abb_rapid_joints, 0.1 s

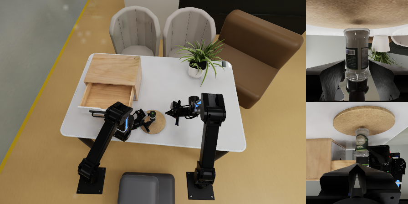R joints -2 135 69 -8 -62 -75, 394 -109 125, 12 90 -43, -99 14 1, 0. L joints -26 159 54 92 32 6, 387 -12 77, 52 -82 -23, 84 54 0, 42. Camera -93 -48 1090, 51 3 -86, 4 -100 -1
T_ROB_R: MoveAbsJ [-2.0,135.1,68.9,-7.8,-61.6,-75.4], vmax, fine, tool0;
T_ROB_R: g_MoveTo 0.0;
T_ROB_L: MoveAbsJ [-25.9,158.7,54.1,91.8,32.2,5.9], vmax, fine, tool0;
T_ROB_L: g_MoveTo 42.0;

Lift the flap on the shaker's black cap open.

T_ROB_R: MoveAbsJ [0.4,136.4,68.1,-0.9,-61.2,-70.4], vmax, fine, tool0;
T_ROB_L: MoveAbsJ [-25.6,161.1,55.4,92.7,32.6,6.2], vmax, fine, tool0;
T_ROB_L: g_MoveTo 0.0;
